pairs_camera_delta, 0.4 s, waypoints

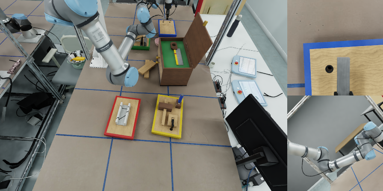R -19 -713 1120, -6 -72 69, 72 45 53, 63. L 280 -915 1742, 5 59 81, -10 81 -58, 20. Camera 1006, 1 -57 -82

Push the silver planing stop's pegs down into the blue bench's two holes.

R: position x=+0 y=+0 z=+0 grip=-1 | L: position x=-1 y=-16 z=+17 rotation rx=+1.1 ry=-5.6 rz=-0.5 grip=-20
